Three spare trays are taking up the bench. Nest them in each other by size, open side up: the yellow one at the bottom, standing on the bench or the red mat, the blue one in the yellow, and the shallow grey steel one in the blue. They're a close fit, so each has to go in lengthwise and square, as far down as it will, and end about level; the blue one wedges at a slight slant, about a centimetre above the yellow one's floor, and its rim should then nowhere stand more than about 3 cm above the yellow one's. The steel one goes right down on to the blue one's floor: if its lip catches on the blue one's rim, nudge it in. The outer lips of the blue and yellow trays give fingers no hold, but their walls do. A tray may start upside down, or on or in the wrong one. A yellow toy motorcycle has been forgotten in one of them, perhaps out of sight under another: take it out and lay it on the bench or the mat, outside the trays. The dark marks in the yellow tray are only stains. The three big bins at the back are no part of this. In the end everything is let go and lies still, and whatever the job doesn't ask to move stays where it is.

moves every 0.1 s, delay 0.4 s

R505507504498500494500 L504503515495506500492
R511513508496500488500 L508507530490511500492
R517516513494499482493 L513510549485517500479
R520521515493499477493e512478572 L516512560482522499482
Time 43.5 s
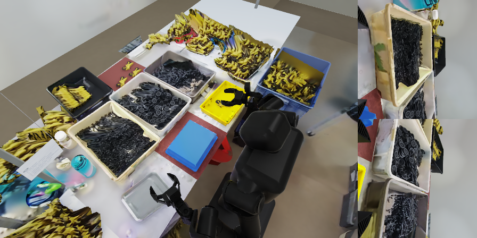C555 R567735459410525535536501593094e663760382 L472738322440527576578500562095e575760255

R524523520492499474489e535447581 L518512568480525499473e394472495
R527526522491500472492 L517513569479525500480e389463515
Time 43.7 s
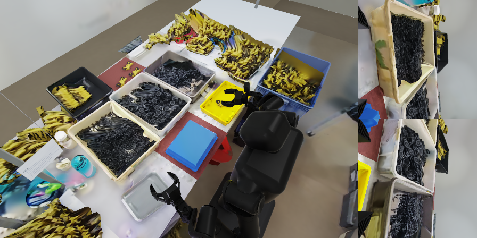C555 R569738460412532534536502593094e663759385 L473739326444531577581502558092e571759253

R534532524489500468491e543402576 L517512569479526500472
R539535525487500464494e528393576 L517512570479526500480
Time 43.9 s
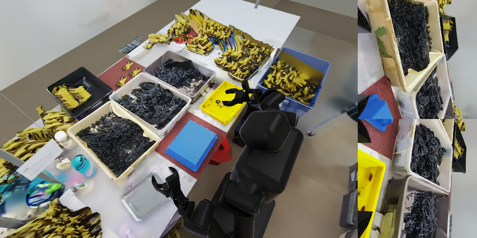C555 R572743462417547531535501594092e666756397 L475742337455541579588507546082e558756249

R536530524488501466493e511403565 L516511570478525501472
R529526521490501472495e495423547 L517513570477526501480e433430572
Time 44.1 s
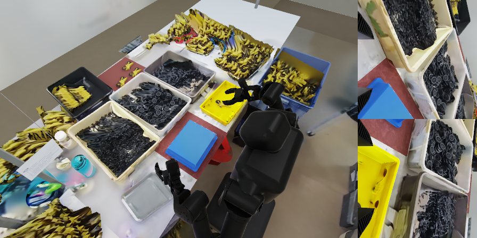C555 R576748465426561527534500594084e672745413 L480746354473556578596513524063e531749251

R517519513494500483500 L515513571477526501472e447423580
R511514506496500490500 L514514572476527501480e464420590
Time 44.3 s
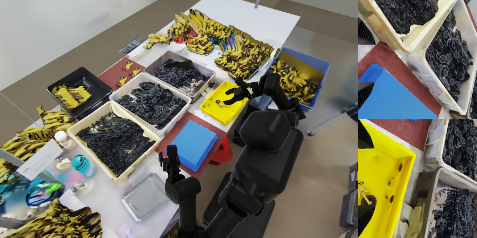C555 R582754468440577521533500594080e678729425 L484749368488567573599514504048e513740260

R505507502498500495500 L509513564477524502480e483429589
R502503500e502487501 L505512554480520503488e500443581
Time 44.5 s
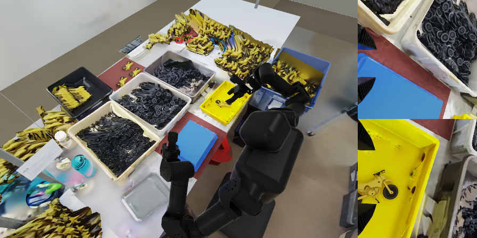C555 R588759473457589516534499594076e678714435 L489752381500577564598512485034e500728273

Re504487499 L500507535487512503487
L499505522492507502492
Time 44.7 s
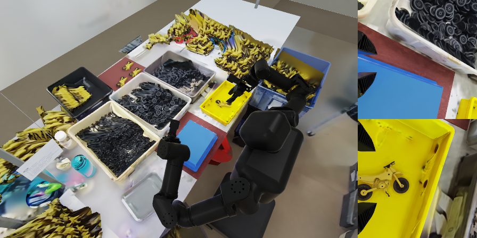C555 R589761474463592514533499594075e677708438 L492754391510583555595508471023e494719285

L497502510496503501500
L498501504
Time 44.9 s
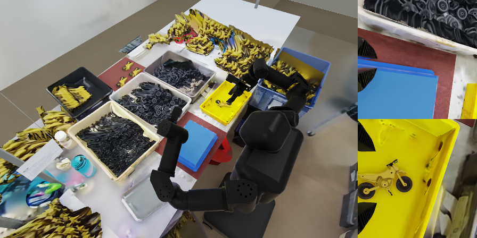C555 R590762474465593513534500594075e676705440 L496757407519591536587501450008e492704305

L498500500
hold
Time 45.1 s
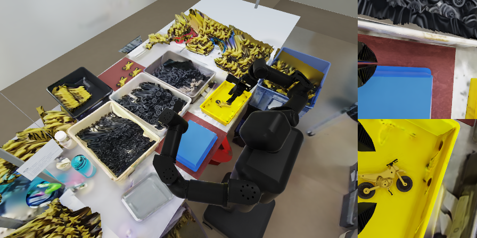C555 R591762474466593513534499594075e677703440 L496759411520594529584499445000e493699313

hold
hold
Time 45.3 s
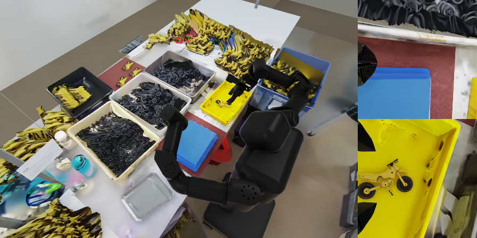C555 R590762474466593513533499594075e677703440 L496759412520594528583499445000e494698316

hold
R502506502499494499500 L500513501
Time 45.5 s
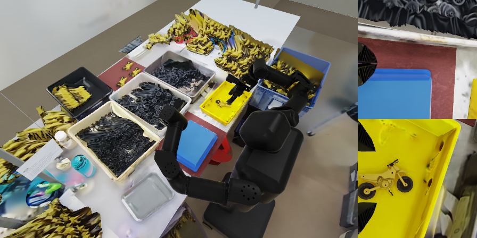C555 R590762474466593513533499594075e677703440 L496759412520594528584499445000e494698316

R503512505499488498500 L499527501
R499526504499488498500 L501540499500501499500
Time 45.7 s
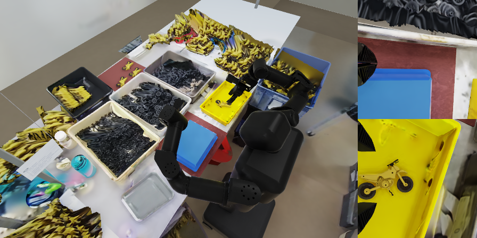C555 R590762474466593513533499594075e677703440 L496759412520594528584499445000e494698316

R494538502499490498500 L501544499
R495540499499495497500e494489506 L505534489500498500500
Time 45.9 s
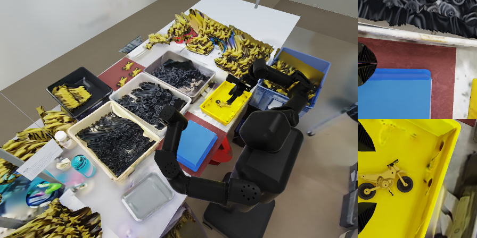C555 R591763475465593511530500595075e677703440 L495760412519594529583500445000e494699316

R494534500e492490508 L511522480500496500500
R496525502 L517509475500496499500
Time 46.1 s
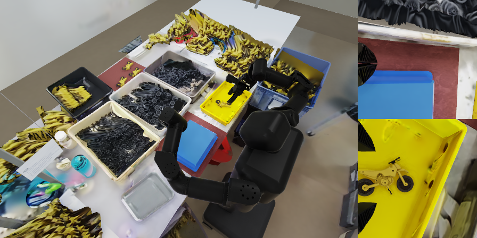C555 R590766477465593508522500598075e677703440 L496767413519594529583500444000e494703315

R498520501 L519503473500495499500
R499510501499500500460 L519501472500495499500
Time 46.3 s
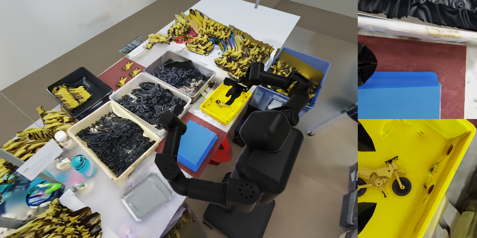C555 R588775476466594506517500599075e676701441 L496775411518594529584501445000e494707313

R501503501499500500460 L520500472500495499500
R501498502500500500460 L516501477500496499500
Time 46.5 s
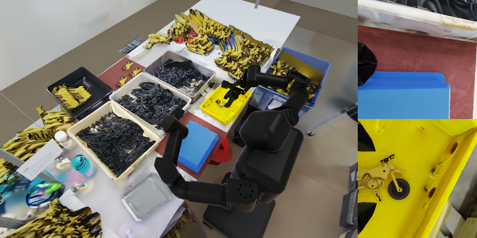C555 R586780477466594506517500599075e674700442 L498777406517594530585501448000e494710309

R501497502501500499460 L513500483500497498500
R501498502501501499460 L505495491
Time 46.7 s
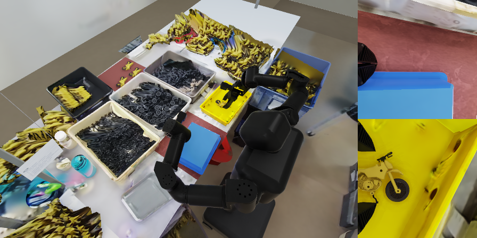C555 R586782476466594505517501599068e674699443 L502777401516594531588501452000e493713305

R500499501500500500460 L499491498
L495480495
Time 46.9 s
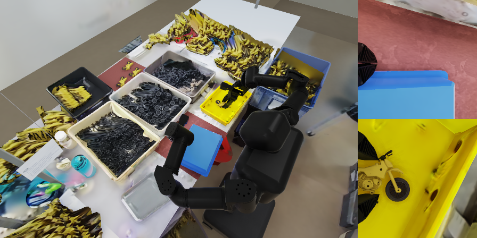C555 R586782476466594505516501599052e674699443 L505777396515594531589501454000e493716302

L493472490
L492465488e491472489
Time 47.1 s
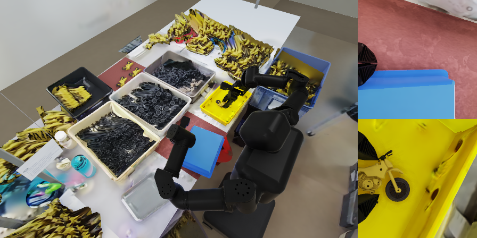C555 R586781477467594505517500599052e674699443 L506777394516594531590500456000e493716300

L493463487e492469488
L491469490
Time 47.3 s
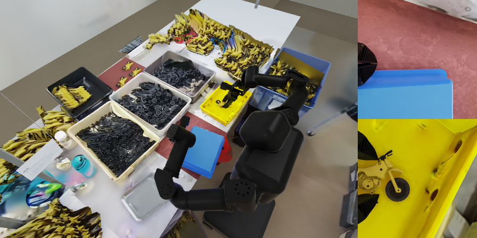C555 R586781476467594505516501599052e674699443 L506773393516594531590499456000e493715299

L495479492
L498490496
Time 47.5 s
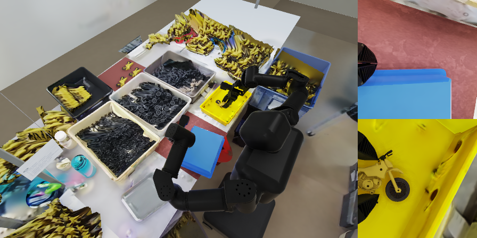C555 R586781477467594505516501599052e674699443 L505767390517594531590498456000e491710298

L499496499
hold
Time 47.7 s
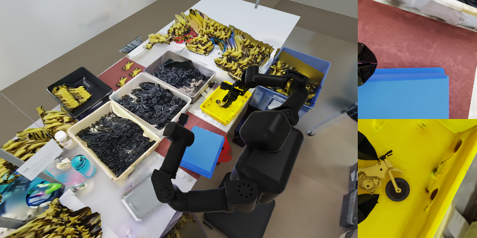C555 R586781477467594505516501599052e674699443 L503762389516594531590499456000e490706296

hold
hold
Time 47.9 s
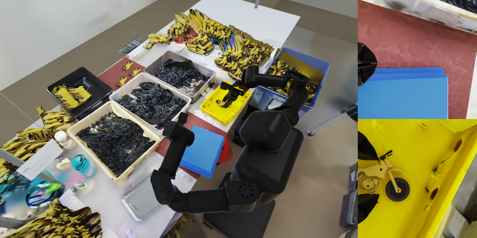C555 R586781477467594505516501599052e674699443 L503758388516594531590500456000e490704295

R498485499 L501498488505503504514
R497470498 L502496477510506508508
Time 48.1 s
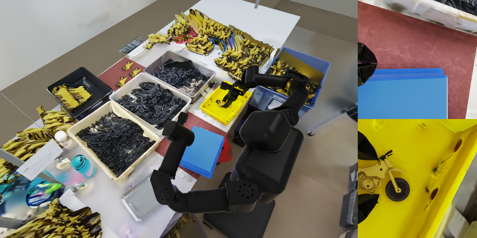C555 R586781477467594505516501599052e674699443 L502758387516594531590500456000e489703293

R488452495501501501490 L505494464515509512516
R484443492 L507492458519511515511
R465454483502502501490 L508492451521512517520
R451471474502504501490 L511493448522513518515
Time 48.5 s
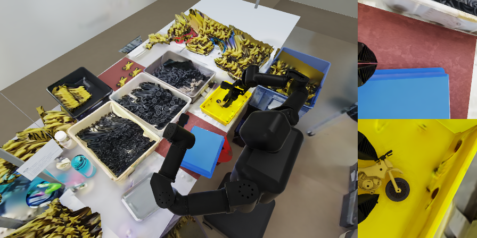C555 R586776476467594505517501599052e673698443 L502757383512592537588508453007e490704285

R445489466500505499490 L515496448521513518522
R445498466500505499490 L519500448520513517516
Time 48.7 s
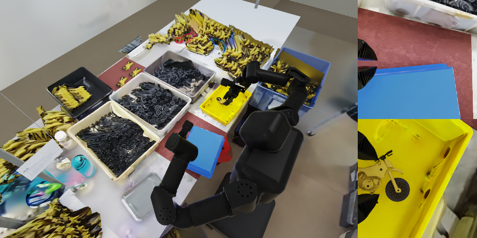C555 R584766474467594504518502598052e671696445 L502754375505587550582525449014e493704267

R448505464500505498490 L526504450521513516523e580443447
R447505463500504498490 L530507450522513517516e565449469
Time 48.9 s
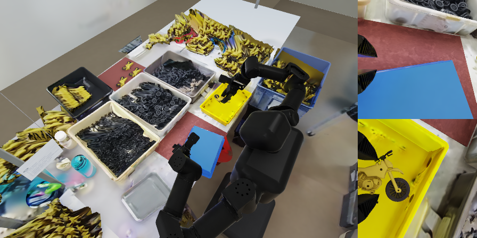C555 R573759468466594507521501598052e664690448 L503751366498577564572545448024e504700245

R446508463500504499490 L538513452522514516522e543463485
R447510464500504499490 L541518457520513514515
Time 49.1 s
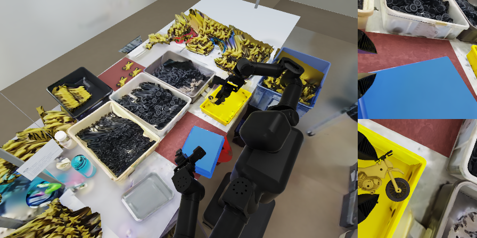C555 R561757462466594508525501597052e655683452 L505749358495566575561562450036e518691229

R460527470500503498490 L545520467520512514521
R469541479 L548521471520511515515
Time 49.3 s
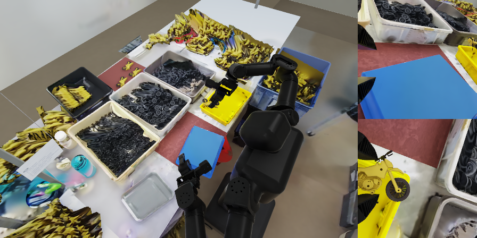C555 R552757456466594509528501596052e647679454 L509748352494555584549574455045e528684222

R486546488 L551526475520511514520
R496541493 L550530477519511514514
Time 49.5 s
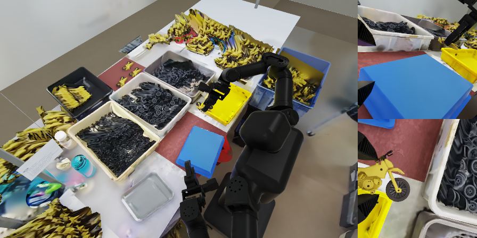C555 R538759447467594510532501595052e633674455 L519750342498535594530590467059e536677220

R501531498 L535539486512507508511
R502523498 L519547494505503502505e470544517
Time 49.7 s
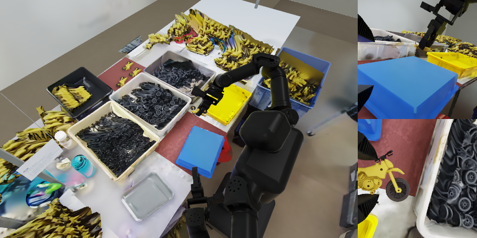C555 R531766442467594512533500594052e623675455 L528753336503519598515597480070e535680220

R501512500500500500521 L509538499
R501506499500500500521 L506528499
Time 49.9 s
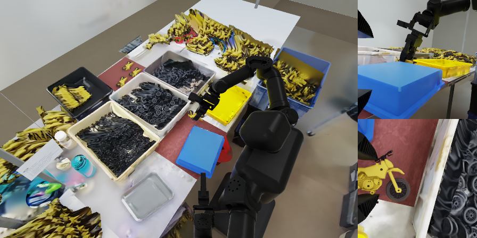C555 R529773441467594511533500594052e620677455 L536757333508508599505599491077e532684220

R501502500500500500518 L502513499
R502502499500500499508 L501505499
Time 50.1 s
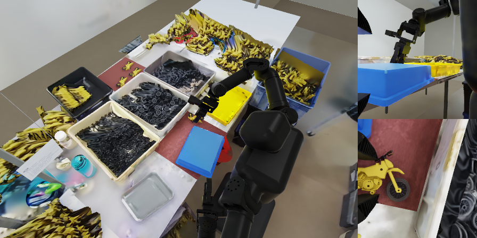C555 R529778441468594511533500594052e618679455 L541765331512501599500600499084e526693223

R502501499
R502501499
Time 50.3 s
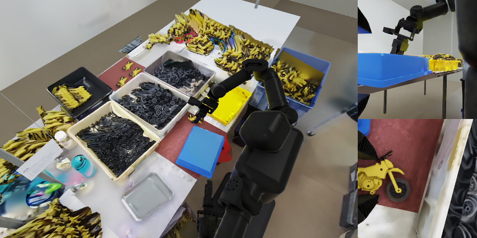C555 R529780441467594511534500594064e617680455 L543773331513500599500600500085e522700226

hold
hold
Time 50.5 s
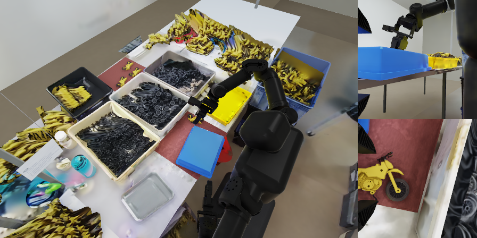C555 R529780441467594511534500594071e617680455 L543774331513501599500600499085e521701227

hold
hold
